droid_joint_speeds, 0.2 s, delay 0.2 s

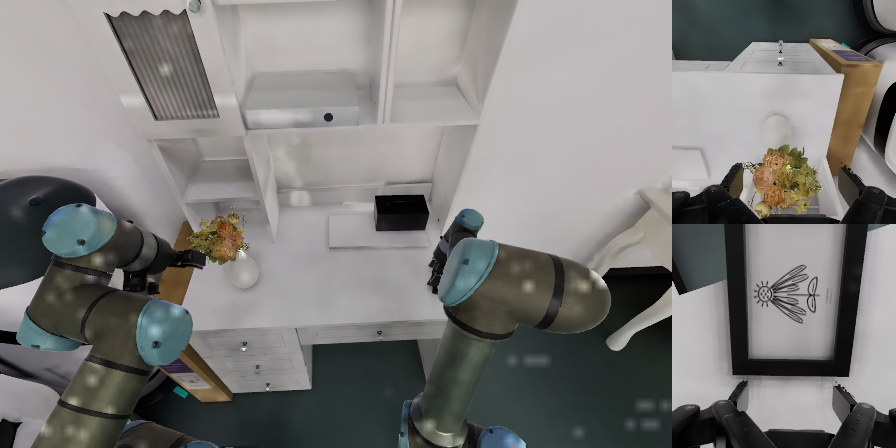R joints 69 -68 112 -133 -80 -92, 565 -333 27, 5 17 -98, -95 32 1, 79. L joints 73 -127 113 -103 -82 -15, 370 370 408, 46 1 -89, -1 100 1, 87. Camera -75 13 988, 69 -1 -72, -4 -100 -2

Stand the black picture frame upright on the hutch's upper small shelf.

[-0.46, 0.35, -0.67, 1.16, 0.33, -0.07, 0.10, 0.00, 0.00, 0.00, 0.00, 0.00, 0.00, 0.00]
